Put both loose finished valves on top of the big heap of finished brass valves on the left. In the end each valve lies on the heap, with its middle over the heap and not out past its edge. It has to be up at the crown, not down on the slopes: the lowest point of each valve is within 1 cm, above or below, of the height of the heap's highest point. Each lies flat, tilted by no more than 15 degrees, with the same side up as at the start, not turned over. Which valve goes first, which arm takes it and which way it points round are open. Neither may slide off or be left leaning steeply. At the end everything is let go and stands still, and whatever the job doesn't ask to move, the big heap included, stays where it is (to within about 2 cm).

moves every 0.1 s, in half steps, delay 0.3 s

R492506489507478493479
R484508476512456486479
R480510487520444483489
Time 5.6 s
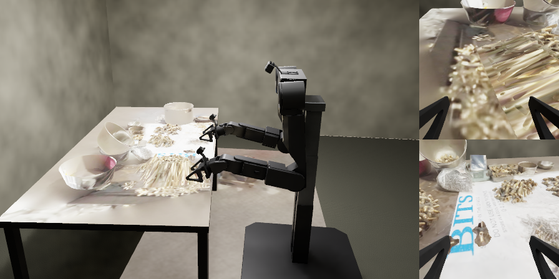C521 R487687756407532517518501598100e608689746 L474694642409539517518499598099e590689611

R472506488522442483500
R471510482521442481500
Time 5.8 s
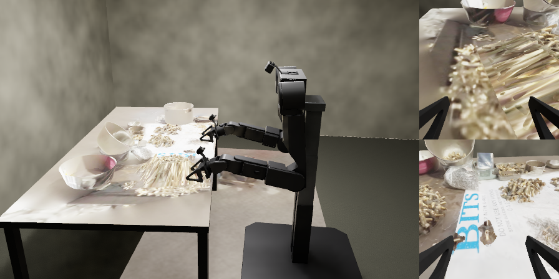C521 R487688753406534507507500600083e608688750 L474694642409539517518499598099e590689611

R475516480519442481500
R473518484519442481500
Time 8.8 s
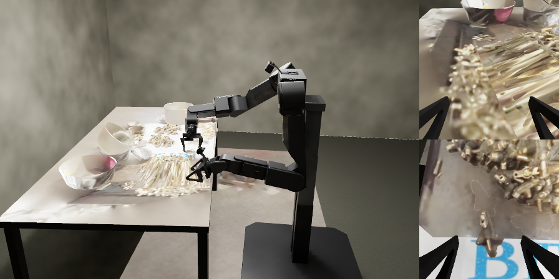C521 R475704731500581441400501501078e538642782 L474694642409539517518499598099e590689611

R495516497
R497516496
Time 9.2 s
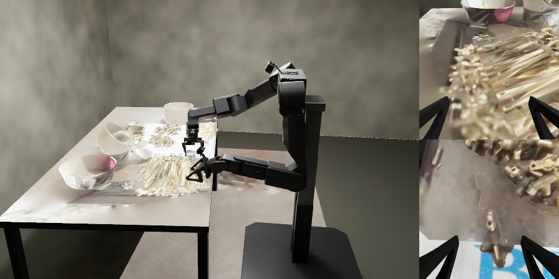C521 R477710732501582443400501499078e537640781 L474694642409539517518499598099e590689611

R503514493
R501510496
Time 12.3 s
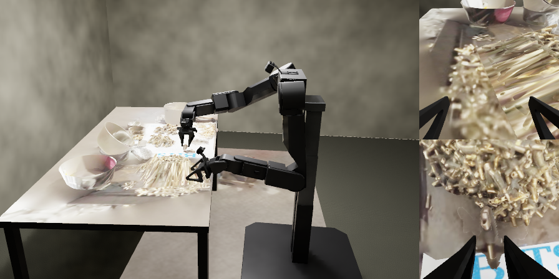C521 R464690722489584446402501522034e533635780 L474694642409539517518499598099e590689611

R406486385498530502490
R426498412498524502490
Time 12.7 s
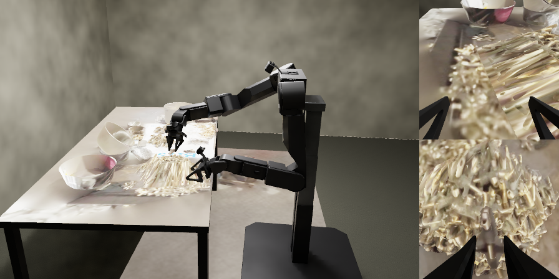C521 R448689698478583448408501539034e522635761 L474694642409539517518499598099e590689611

R487522496
R495508505
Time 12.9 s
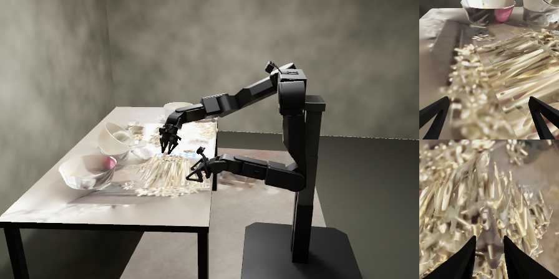C521 R442689688474582449411500545034e518633751 L474694642409539517518499598099e590689611

hold
R497494496
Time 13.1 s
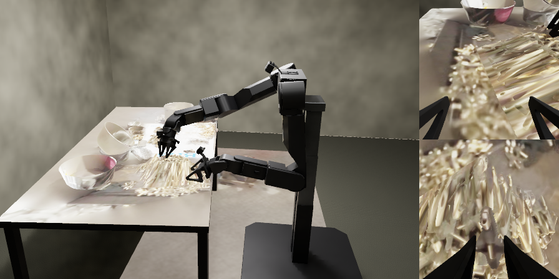C521 R440692686473582449412501548034e517632747 L474694642409539517518499598099e590689611

R499492492
R497494494
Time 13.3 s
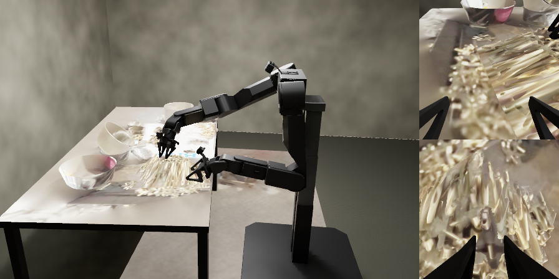C521 R439693687473582450413500549034e516632746 L474694642409539517518499598099e590689611

R497494496
R498494498
R498494498
R498494498
R498494498
R498496498
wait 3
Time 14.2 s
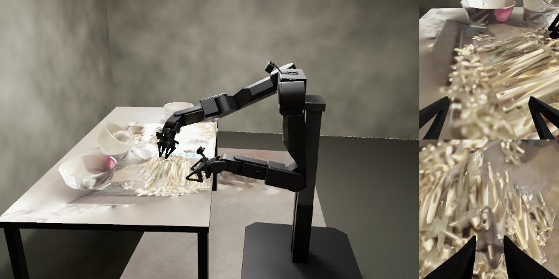C521 R439693687472582450413500549034e516632746 L474694642409539517518499598099e590689611

hold
R502500498500500498540
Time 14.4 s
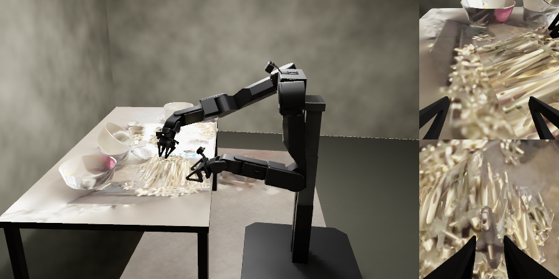C521 R439693687472582450413500549034e516632746 L474694642409539517518499598099e590689611

R502500498500500498540
R500500498498500500540
R500500498498500500521
R502502500500500500505
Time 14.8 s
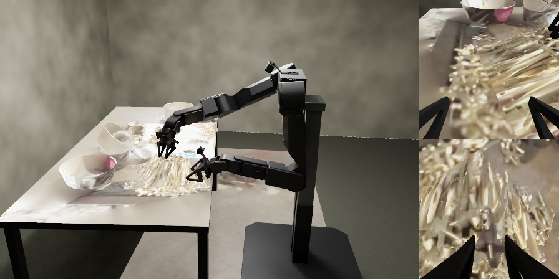C521 R439693687472582450413500549047e516632746 L474694642409539517518499598099e590689611

hold
hold
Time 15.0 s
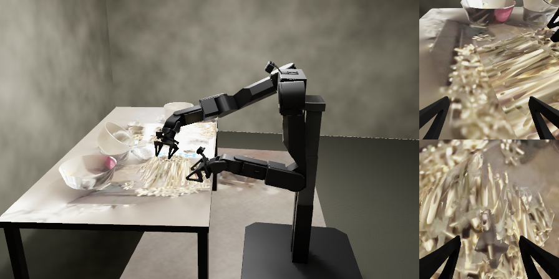C521 R439692687472582450413500549075e516632746 L474694642409539517518499598099e590689611

hold
hold
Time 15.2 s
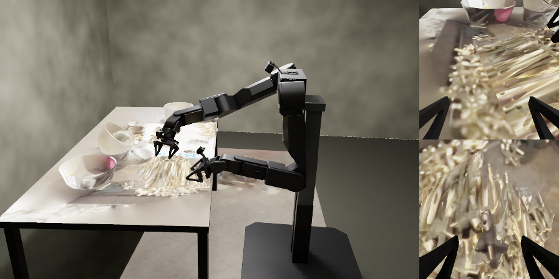C521 R439692687472582450413500549078e516632746 L474694642409539517518499598099e590689611

hold
R503480504
R501458504
R520460537496510503500
R537484585498524502500
R564514626496538501500
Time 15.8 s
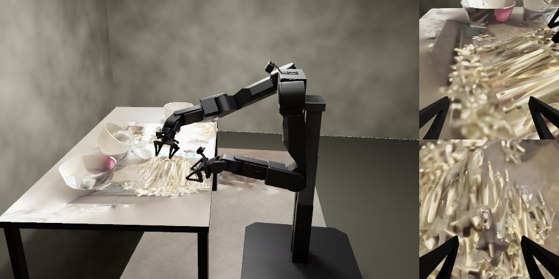C521 R440691687473583451412500548078e517632747 L474694642409539517518499598099e590689611

R572532631496550499500
R578520612494548503500
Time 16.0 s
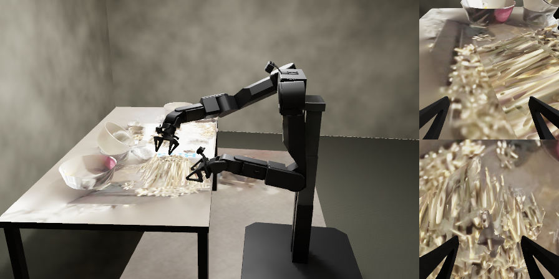C521 R440686691469583453416499554078e520635753 L474694642409539517518499598099e590689611

R574510604495548507500
R570510613499548506500e615564562
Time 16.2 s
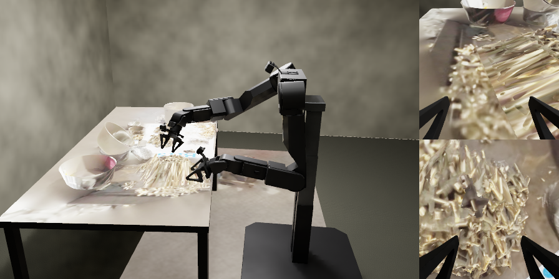C521 R445690707463584461428500569078e529643766 L474694642409539517518499598099e590689611

R573518622498550502500e615556551
R567520621496552503500
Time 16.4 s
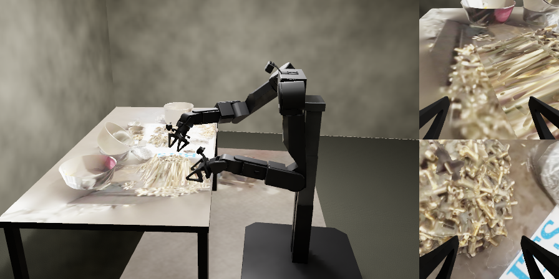C521 R452693719455583467442501582078e540651776 L474694642409539517518499598099e590689611

R564518618500550502500
R549510586500536502500
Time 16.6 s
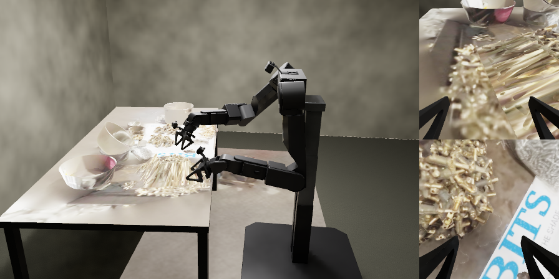C521 R458695731449583476458501591078e551656781 L474694642409539517518499598099e590689611

R535506555500522502500
R516500524500510502500
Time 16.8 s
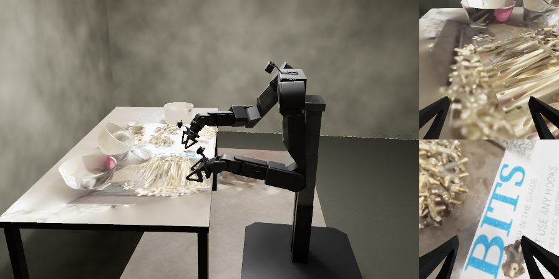C521 R465698743446583486477501597078e560660785 L474694642409539517518499598099e590689611

R508498511
R505498507
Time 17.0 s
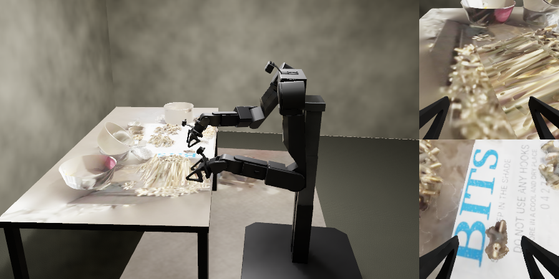C521 R469699751444583492489502599078e566662787 L474694642409539517518499598099e590689611

R503498508
R503500508
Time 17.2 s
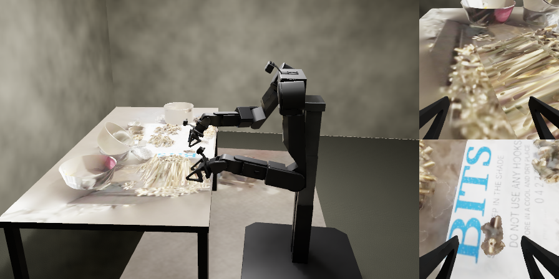C521 R470699752444583493491502600078e568662788 L474694642409539517518499598099e590689611

R503502508
R503500504
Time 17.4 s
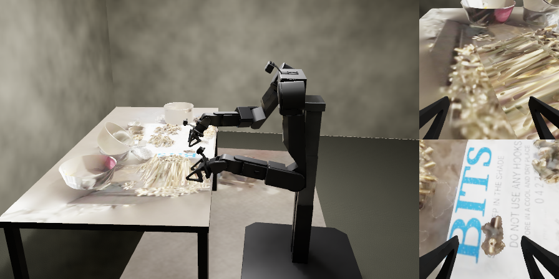C521 R470699752444582493491502600078e568662788 L474694642409539517518499598099e590689611

hold
hold
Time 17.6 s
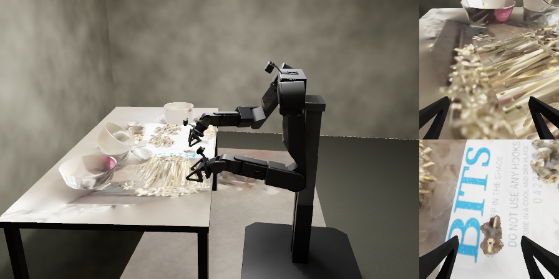C521 R470699753444582494491501600078e568662788 L474694642409539517518499598099e590689611

hold
hold
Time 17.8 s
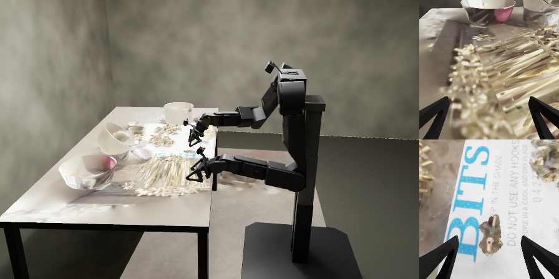C521 R470699753444582494491501600078e568662788 L474694642409539517518499598099e590689611

R498512500
R494524503
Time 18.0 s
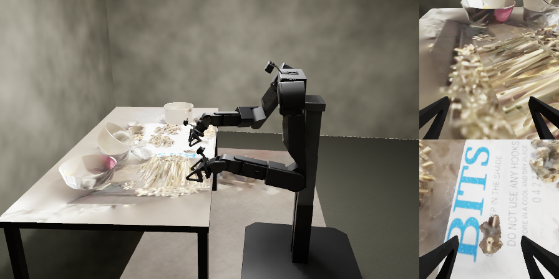C521 R470699753444582494491501600078e568662788 L474694642409539517518499598099e590689611

R496540503502500500500
R498554502
R504556499
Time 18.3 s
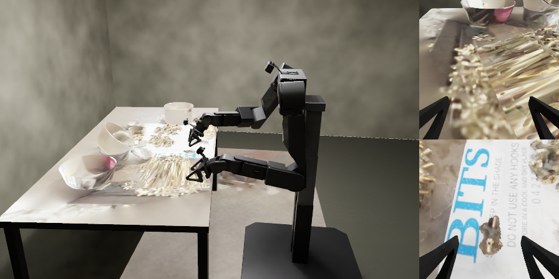C521 R470699753442581494491501600078e568662788 L474694642409539517518499598099e590689611

R503552493
R502544488
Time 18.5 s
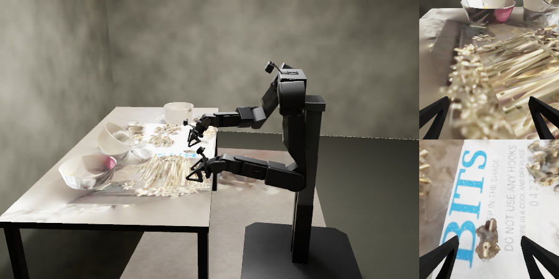C521 R469701755441580495492500600078e569662788 L474694642409539517518499598099e590689611

R502540488
R504536487
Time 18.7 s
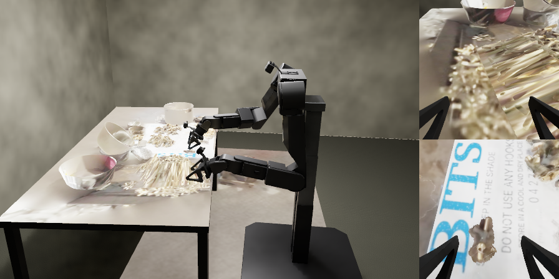C521 R469705756441581496492499600078e569663788 L474694642409539517518499598099e590689611

R504534487
R502526488
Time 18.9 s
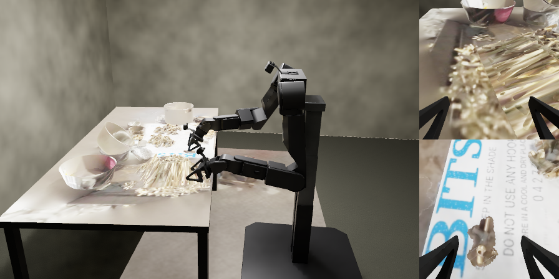C521 R469707756441581496492499600078e569664787 L474694642409539517518499598099e590689611

R502518488
R502514490
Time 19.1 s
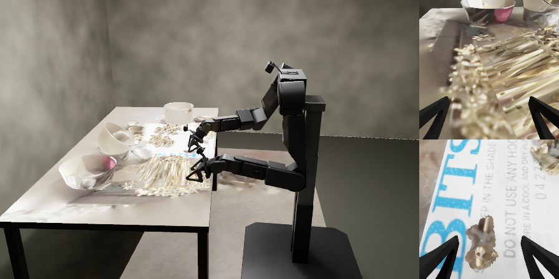C521 R469709756441581496492499600078e569664786 L474694642409539517518499598099e590689611

R502512488
R502512488
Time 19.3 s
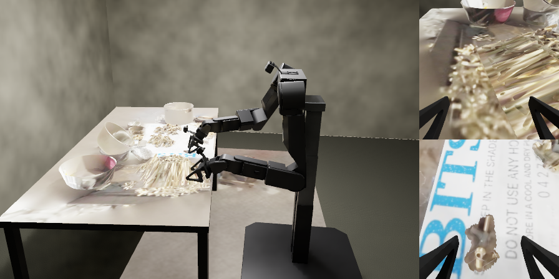C521 R469710756442581496492499600078e569664786 L474694642409539517518499598099e590689611

R502512488
R500510490
R501510492
R501510492
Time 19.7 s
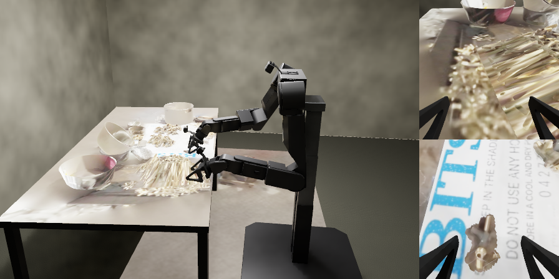C521 R469710756442581496492499600078e569664786 L474694642409539517518499598099e590689611

R501510492
R501510492
R501510492
R501510492
R501510492
R501510492
R501510492
R501510492
R501510492500500498460
R501510492500500498460
R504510497499502496460
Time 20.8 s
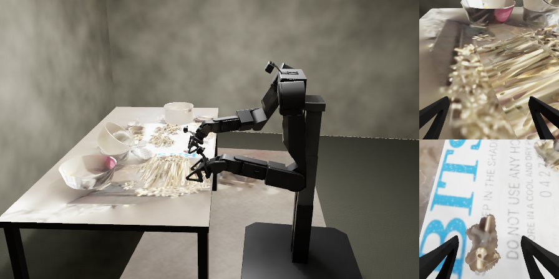C521 R469710756442581496492500600078e569664786 L474694642409539517518499598099e590689611

R506510501499500496460
R507504503502500498468
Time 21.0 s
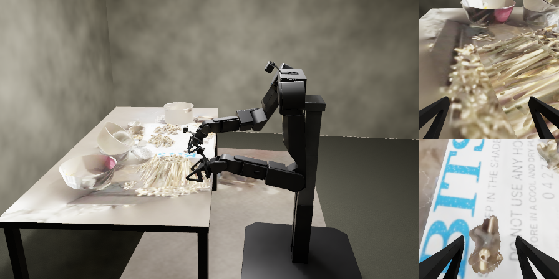C521 R469710755441581496492500600054e569665785 L474694642409539517518499598099e590689611

R507504503502500498468
R506504501500500498468
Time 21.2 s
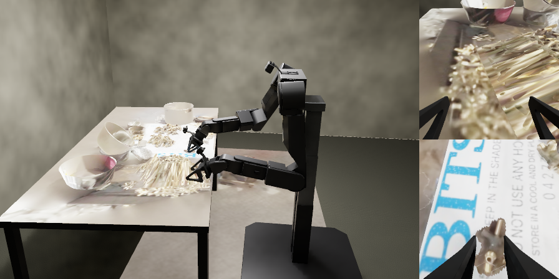C521 R468710755441581496492500600034e569665785 L474694642409539517518499598099e590689611

R506484501
R506466499
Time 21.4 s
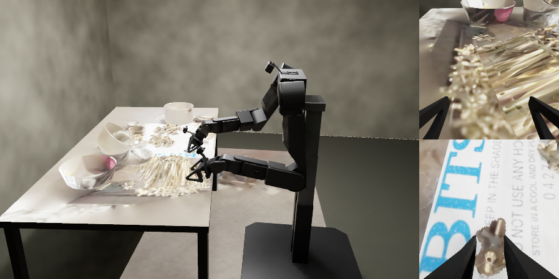C521 R468710754441581496492500600034e569665785 L474694642409539517518499598099e590689611

R496438472500494500490
R486412446501488504490
R471388417500478510490
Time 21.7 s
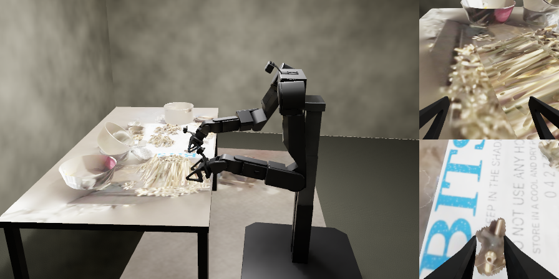C521 R469710754443582496492500600033e569665785 L474694642409539517518499598099e590689611

R460374399498470514490
R465390392498470512490
